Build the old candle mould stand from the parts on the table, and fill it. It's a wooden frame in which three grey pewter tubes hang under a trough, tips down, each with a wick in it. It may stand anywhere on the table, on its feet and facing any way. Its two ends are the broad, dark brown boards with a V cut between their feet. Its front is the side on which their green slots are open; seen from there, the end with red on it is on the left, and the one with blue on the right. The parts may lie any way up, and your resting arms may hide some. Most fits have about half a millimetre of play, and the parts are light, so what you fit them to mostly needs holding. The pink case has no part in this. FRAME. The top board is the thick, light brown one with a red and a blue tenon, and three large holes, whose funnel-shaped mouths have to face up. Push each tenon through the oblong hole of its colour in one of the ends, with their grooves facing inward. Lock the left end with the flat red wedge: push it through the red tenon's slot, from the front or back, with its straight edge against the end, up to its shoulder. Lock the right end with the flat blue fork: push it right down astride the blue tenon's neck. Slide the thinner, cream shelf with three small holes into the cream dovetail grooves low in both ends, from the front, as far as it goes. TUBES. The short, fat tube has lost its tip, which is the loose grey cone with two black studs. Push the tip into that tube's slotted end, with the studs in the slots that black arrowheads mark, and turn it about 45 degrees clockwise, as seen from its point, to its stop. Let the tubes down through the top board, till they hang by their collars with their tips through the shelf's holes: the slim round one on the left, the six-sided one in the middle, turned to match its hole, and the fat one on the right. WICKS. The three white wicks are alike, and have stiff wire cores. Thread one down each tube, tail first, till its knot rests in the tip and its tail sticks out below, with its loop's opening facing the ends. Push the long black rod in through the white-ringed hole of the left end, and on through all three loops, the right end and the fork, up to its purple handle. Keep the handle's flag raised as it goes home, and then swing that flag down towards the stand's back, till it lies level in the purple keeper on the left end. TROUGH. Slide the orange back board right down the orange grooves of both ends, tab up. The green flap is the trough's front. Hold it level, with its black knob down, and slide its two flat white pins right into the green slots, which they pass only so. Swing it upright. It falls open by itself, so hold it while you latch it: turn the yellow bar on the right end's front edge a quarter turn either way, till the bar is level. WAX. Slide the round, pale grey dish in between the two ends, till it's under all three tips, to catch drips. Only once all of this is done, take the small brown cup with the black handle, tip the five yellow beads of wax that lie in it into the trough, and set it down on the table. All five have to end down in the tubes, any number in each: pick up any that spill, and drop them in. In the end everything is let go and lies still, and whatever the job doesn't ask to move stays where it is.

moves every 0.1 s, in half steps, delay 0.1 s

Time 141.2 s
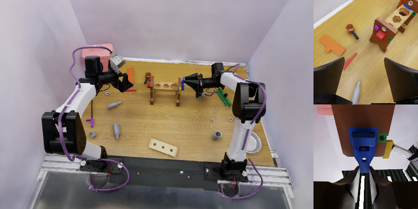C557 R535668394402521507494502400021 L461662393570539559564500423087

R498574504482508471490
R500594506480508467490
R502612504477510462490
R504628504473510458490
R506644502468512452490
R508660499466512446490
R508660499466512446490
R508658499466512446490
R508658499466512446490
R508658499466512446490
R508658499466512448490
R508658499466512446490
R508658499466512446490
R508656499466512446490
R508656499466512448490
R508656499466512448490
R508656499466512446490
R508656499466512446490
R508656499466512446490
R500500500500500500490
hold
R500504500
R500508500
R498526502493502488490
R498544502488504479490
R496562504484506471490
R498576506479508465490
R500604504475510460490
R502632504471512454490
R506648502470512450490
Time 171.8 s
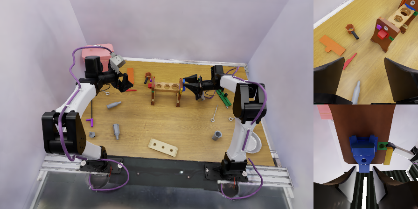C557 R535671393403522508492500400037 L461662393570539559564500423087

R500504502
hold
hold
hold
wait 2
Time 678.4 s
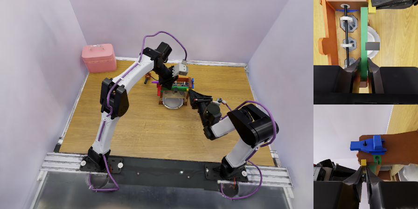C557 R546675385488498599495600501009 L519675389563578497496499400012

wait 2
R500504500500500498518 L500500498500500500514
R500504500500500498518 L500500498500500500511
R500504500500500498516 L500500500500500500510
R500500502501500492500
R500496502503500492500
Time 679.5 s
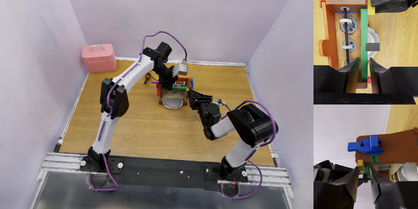C557 R546676385487500599494600499025 L519675389564577496496499400023

R500492502
R500490502
R500490502
R500490502
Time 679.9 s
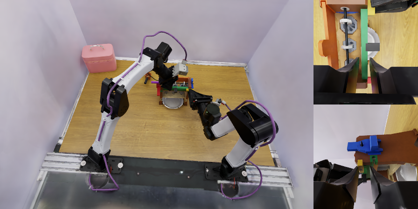C557 R546677385487500599496600499025 L519675389564577496496499400023

R500490502
R500490502
R498492500
R500494502
R500496502
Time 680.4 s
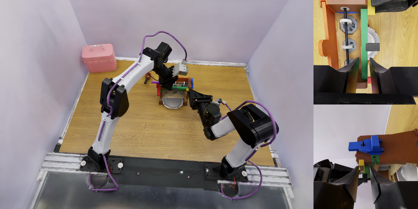C557 R546676385487499599496600500025 L519675389564577496496499400023

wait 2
R502498476 L488490503
R502500452 L478480504
R500508440497500490500 L470468504
R491522436492502479500 L460464503
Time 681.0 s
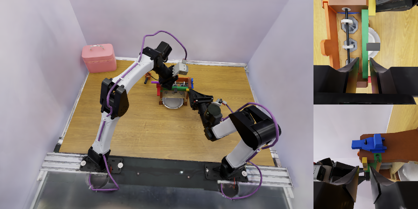C557 R545674382486498599496600501025 L519673390564577497496500400023

R487528461490504467500 L446452500
R486542477485508457500 L435444495
R491552491483508457500 L439444490494502500500
R492556497480508451500 L433450495494492494500
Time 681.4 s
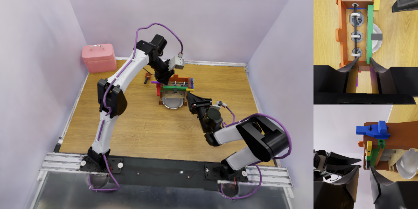C557 R542672376485498599503600502025 L514666392564577501497503400023

R488546501482508449500 L432460497491482489500
R490532501487506457500 L443472494491482489500
R488530499488506453500 L450466502497478482500
R492540497486506447500 L460470507502476476500
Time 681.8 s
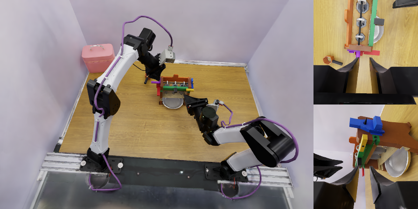C557 R539676375486508599525597496025 L502657393565576507506504400023

R488542495484504441475 L456486503500472472508
R485538493483504439475 L451488510502468470508
R489542493483504437484 L451490516508466467506
R491546493483506435500 L451494518509464465500
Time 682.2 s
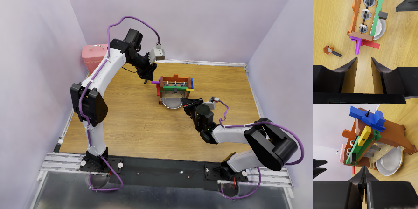C557 R535678375488515598546589492000 L492655392569570519521505402030

R495554490481506433500 L449508518509464465500
R497556492483506433500 L447514520511462463500
R497562492481506431500 L444518524513460463500
R499570492481506431500 L440522525513460461500
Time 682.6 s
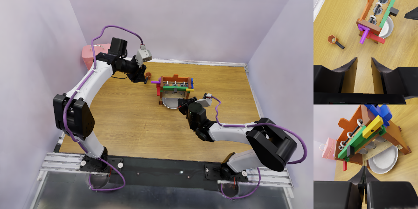C557 R531680374491522597566574489000 L481657391572560536541505409030

R497574490481506429500 L439522521515460461500
R499570490483504433500 L441520516517462461500
R505558492486506447500 L461512513514474469500
R507558491488506447500 L485496517512486477500
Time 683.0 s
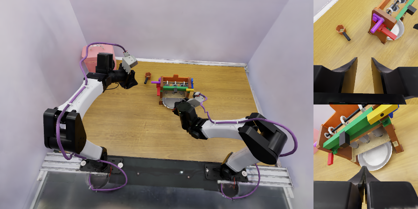C557 R527686373497530595584553486000 L470663391569547554561502421030

R505556492490506445500 L501488520509496485500
R505550492490506453500 L507500512503500490500
R505550490490504453500 L504512504498502494500
R509544489493506454500 L502516502496502494500
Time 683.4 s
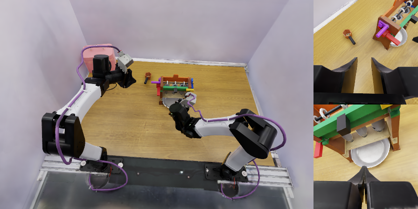C557 R525691372502533594592535486000 L469660393569539561565503424030

R507542491493504454500 L502520500496502496500
R509538491493504462500 L502520500496502496500
R513536491495506464500 L500518500
R513532491496506466500 L500512502
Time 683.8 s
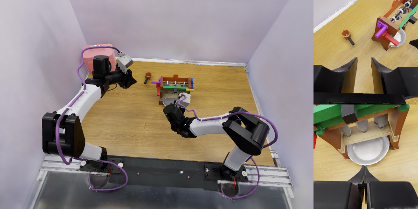C557 R523694372505535594596523486000 L469660393570538560564502423030

R509534489495504464500 L498510504
R509536487495504464500 L498508502
R511534489495504464500 L498506500
R513528491498506472500
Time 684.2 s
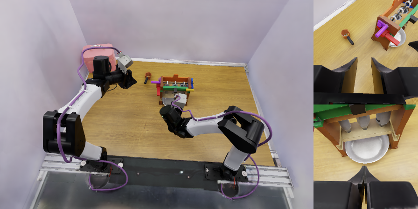C557 R522697371509535593598511487000 L469661393571538559564501423030

R518522493498506478500
R520518495499506482500
R518518495499506484500
R518518495499506486500
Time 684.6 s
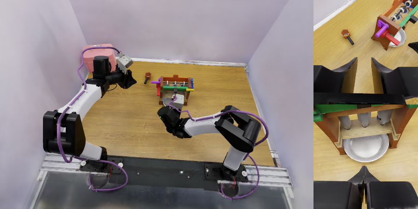C557 R522698371510535593599506487000 L469662393571538559564500423030

R514516495499506488500
R510510495499504492500
R506504498
hold
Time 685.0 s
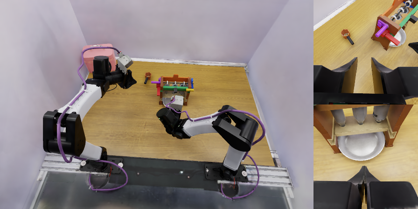C557 R524700370514535593599500485000 L469662393571538559564500423030

hold
hold
R498508500
R498516500
R498522500
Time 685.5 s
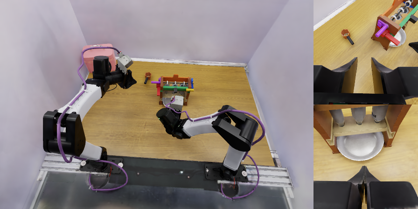C557 R524700370515535592599499484000 L469662393571538559564500423030

R496524502
R496522502
R496522502502500506500
R498514500502500506500
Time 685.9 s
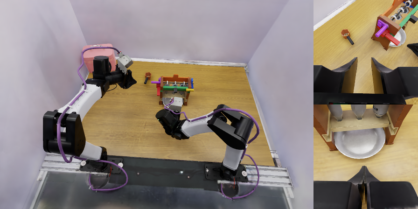C557 R524704370516535592599498484000 L469662393571538559564500423030

R500510500
R503504508
R505502518
R508504525
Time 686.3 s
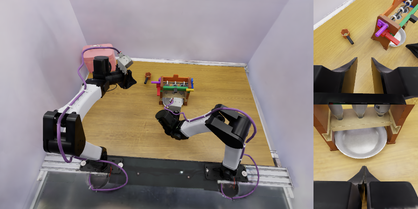C557 R523705370516535592599498484000 L469662393571539559564500423030

R506504532
R505502536
R497500538500496506500
R491496537501494508500
